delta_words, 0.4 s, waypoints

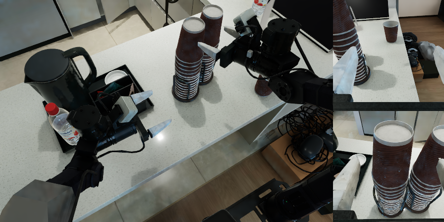R 126 418 464, -68 18 71, 73 0 69, 83. L -22 482 287, 87 0 50, 50 7 -86, 84. Camera 736, 0 87 50, 100 0 0

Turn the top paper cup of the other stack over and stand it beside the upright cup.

R left 40 down 15 away 36 ccw 1 close 1 L open 2
